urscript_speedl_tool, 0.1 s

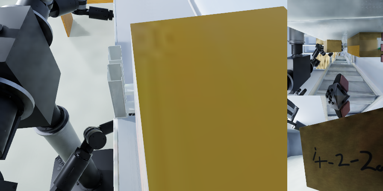R -25 777 646, 39 -69 62, 37 73 58, 97, tips -33 87 165, 19 191 212, 16 217 188, 17 236 157. L 36 781 1069, 28 -78 -56, -50 -62 61, 117, tips -33 -92 163, 54 -217 211, 50 -244 186, 47 -261 153. Camera 890, 0 79 62, 100 0 0

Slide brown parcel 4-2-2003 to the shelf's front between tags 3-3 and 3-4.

speedl(in_tool([0.001, -0.098, -0.070, 0.12, -0.04, 0.03]), a=5) # right
rq_move(29) # right
set_thumb([0.000, 0.000, 0.000]) # right
set_index([0.048, 0.020, 0.016]) # right
set_middle([0.048, 0.022, 0.015]) # right
set_ring([0.045, 0.022, 0.014]) # right
speedl(in_tool([0.000, 0.000, 0.000, 0.00, 0.00, 0.00]), a=5) # left
rq_move(11) # left
set_thumb([0.000, 0.000, 0.000]) # left
set_index([0.000, 0.000, 0.000]) # left
set_middle([0.000, 0.000, 0.000]) # left
set_ring([0.000, 0.000, 0.000]) # left
